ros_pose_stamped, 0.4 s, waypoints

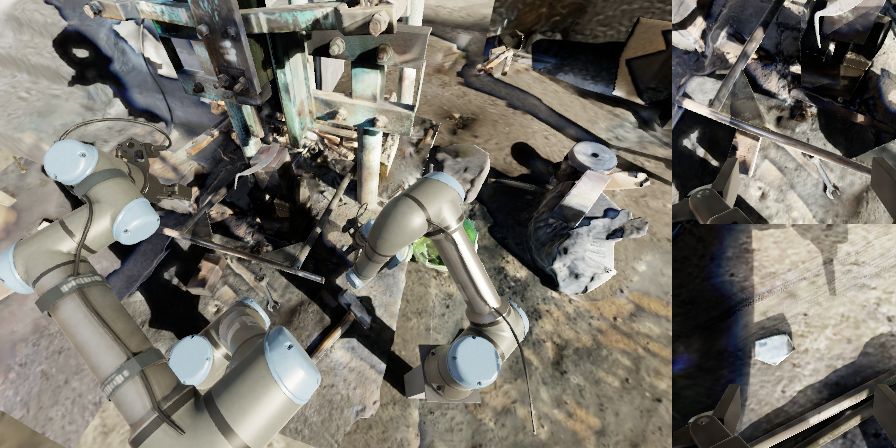R 543 -89 300, 29 19 -94, 69 -72 7, 88. L 369 425 876, 45 0 -89, 2 -100 2, 88. Camera -125 -23 1502, 55 1 -84, 1 -100 -1
right_pose: {position: {x: 0.5435, y: -0.0889, z: 0.2996}, orientation: {x: -0.912, y: -0.370, z: -0.174, w: 0.033}}
right_gripper: {position: 0.0876}
left_pose: {position: {x: 0.3694, y: 0.4252, z: 0.8759}, orientation: {x: 0.973, y: 0.014, z: 0.232, w: 0.006}}
left_gripper: {position: 0.0876}

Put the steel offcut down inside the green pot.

right_pose: {position: {x: 0.5446, y: -0.0632, z: 0.2926}, orientation: {x: -0.923, y: -0.343, z: -0.161, w: 0.069}}
right_gripper: {position: 0.0868}
